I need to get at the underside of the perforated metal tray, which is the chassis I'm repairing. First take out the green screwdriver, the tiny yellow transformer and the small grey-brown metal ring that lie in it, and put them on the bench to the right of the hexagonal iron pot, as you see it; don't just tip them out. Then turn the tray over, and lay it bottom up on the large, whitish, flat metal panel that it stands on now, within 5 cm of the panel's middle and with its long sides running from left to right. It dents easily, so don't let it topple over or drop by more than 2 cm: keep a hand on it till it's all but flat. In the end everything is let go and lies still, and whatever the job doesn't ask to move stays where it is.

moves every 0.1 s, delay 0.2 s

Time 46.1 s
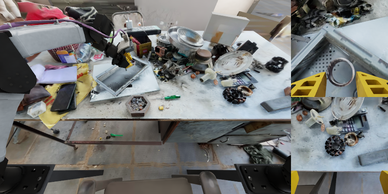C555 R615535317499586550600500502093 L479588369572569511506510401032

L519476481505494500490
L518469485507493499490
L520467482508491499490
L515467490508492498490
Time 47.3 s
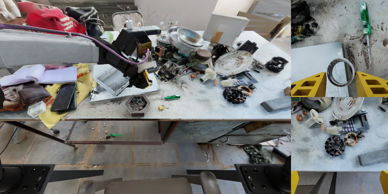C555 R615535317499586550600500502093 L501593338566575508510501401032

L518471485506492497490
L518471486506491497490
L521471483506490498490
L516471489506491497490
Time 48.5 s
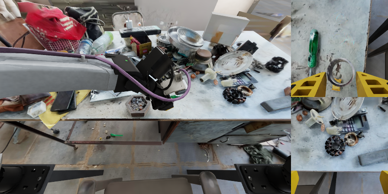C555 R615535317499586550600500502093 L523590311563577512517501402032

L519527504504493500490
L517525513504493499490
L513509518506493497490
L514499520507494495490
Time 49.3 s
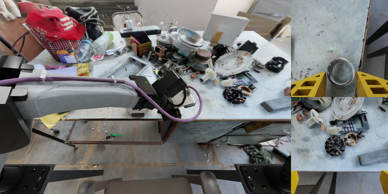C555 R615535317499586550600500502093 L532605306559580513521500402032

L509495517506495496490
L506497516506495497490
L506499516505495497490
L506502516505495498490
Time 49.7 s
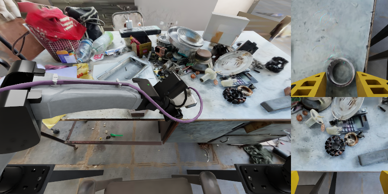C555 R615535317499586550600500502093 L534607307561578514521501402032

L505505515505495498490
L503504514504496499490
L500504513504496500490
L499504512504496501517
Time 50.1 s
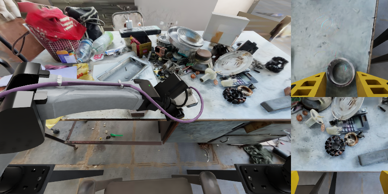C555 R615535317499586550600500502093 L536607308563576515521501402032

L498504512504495501517
L498504512504495501515
L498501512504496500500
L499498512504496500500
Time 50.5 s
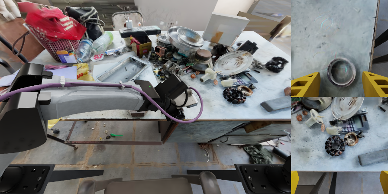C555 R615535317499586550600500502093 L536608308563577515522501402047

L499498512504496500500
L499498512504496500500
L499498512504496500500
L499498512504496500500
L498498512504495500500
L498498512504495500500
L499498511504496500500
L499498511504496500500
L499498511504496500500
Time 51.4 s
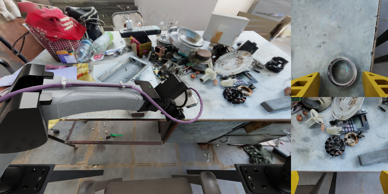C555 R615535317499586550600500502093 L536609308562577515522501402047

L499498511504496500500
L499498510504497500500
L499498510503497500500
L499499510503497500500
L499498510503497500500
L499498510503497500500
L499498510503497500500
L499498510503497500500
L499498510503497500500
L500499508503497500500
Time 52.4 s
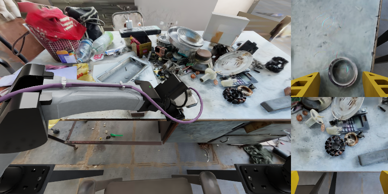C555 R615535317499586550600500502093 L536609309562577516522502403047

L500499506502498500500
L500499503
L500499503
L500499502
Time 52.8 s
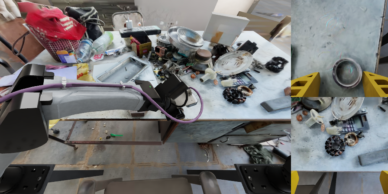C555 R615535317499586550600500502093 L536609310562577518524504403047

L501499502
L500499502
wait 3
L492478497
L485458494
L476439492
L469420490
L477428493501500497500
L466439503500497499500
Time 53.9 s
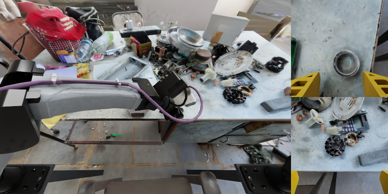C555 R615535317499586550600500502093 L533604309560578518524504403047

L452457512498494503500
L442478520495491507500
L443482525495490506500
L448484525496491504500
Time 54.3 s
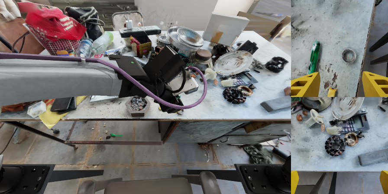C555 R615535317499586550600500502093 L526586310562576521527504404047

L452485521496492504500
L453485519496492503500
L454484519496492503500
L465484510497495502500
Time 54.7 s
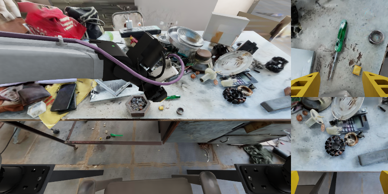C555 R615535317499586550600500502093 L512585321555580525538503407047

L465484510497495501500
L463486510496495501500
L457486514495494502500
L465484510496496501500
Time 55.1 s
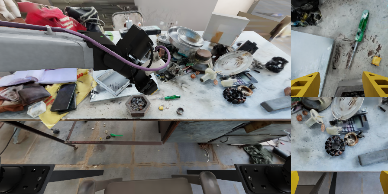C555 R615535317499586550600500502093 L502585329550582528545503411047

L465484509496496501500
L465484507496497501500
L461483511496496501500
L456482515496495501500
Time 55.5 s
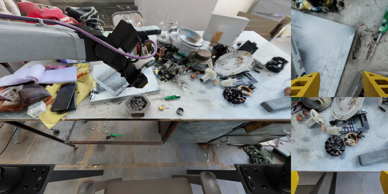C555 R615535317499586550600500502093 L492585337545584530553502415047

L454482517496495501500
L457481515496495501500
L460479514496496501500
L463476515497497500500
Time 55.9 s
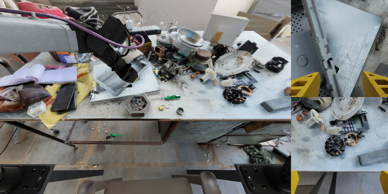C555 R615535317499586550600500502093 L479587345539587531561501421047

L464476517497497500500
L474482507497499500500
L474488506496499501500
L472495507494498502500
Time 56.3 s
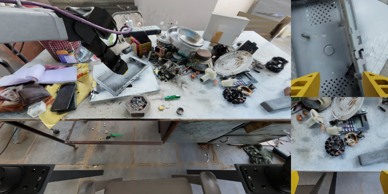C555 R615535317499586550600500502093 L468583354535587533568501426047

L466495513494497502500
L473498509494498501500
L470503508493497502500
L472505508492498503500
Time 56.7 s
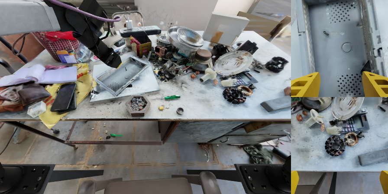C555 R615535317499586550600500502093 L459580361532588535572501431047

L469504512493497503500
L475503506493498502500
L478510503493499502500
L485514501494500501500
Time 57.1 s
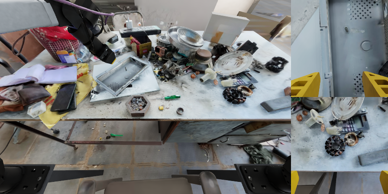C555 R615535317499586550600500502093 L451580368528590535577501436047

L489517501494501501500
L490515500495501501500
L493512500496501500500
L496508499497502499500
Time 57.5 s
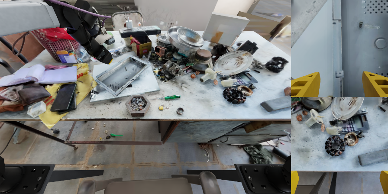C555 R615535317499586550600500502093 L446585371525591532579500438047

L499507498
L500508499
L500509499
L500511500
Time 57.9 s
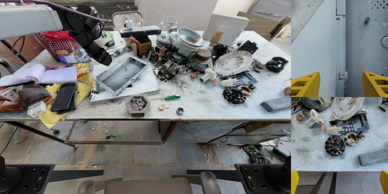C555 R615535317499586550600500502093 L444588371524592531579500439047

L500512499
L499511498
L499510496498502499500
L498509495497502499500
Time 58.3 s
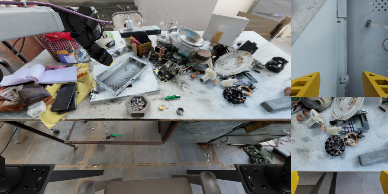C555 R615535317499586550600500502093 L445589372524592532579500439047

L498509494497502499500
L498508494497502499500
L498508494497502500500
L498508494497502500500
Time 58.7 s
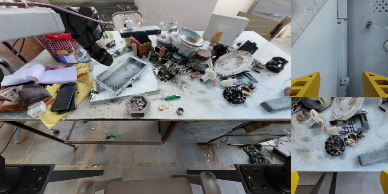C555 R615535317499586550600500502093 L445589373524591532579501439047

L498508494497502500500
L498508494497502500500
L498508494497502500500
L498508494497502499500
L498507494497502499500
L498504495
L500501497
L500501497
L501500498
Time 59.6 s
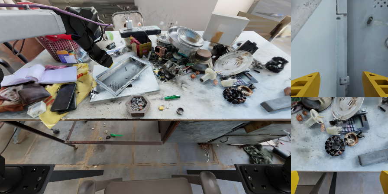C555 R615535317499586550600500502093 L444591372524592531579500438047

L501500498
L501500498
L501500498
L500500498
L500500498
L500500498
L500500498
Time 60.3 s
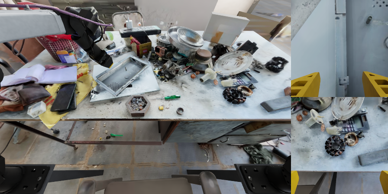C555 R615535317499586550600500502093 L445591372525592530578499438047

L500501498
hold
hold
L500498500
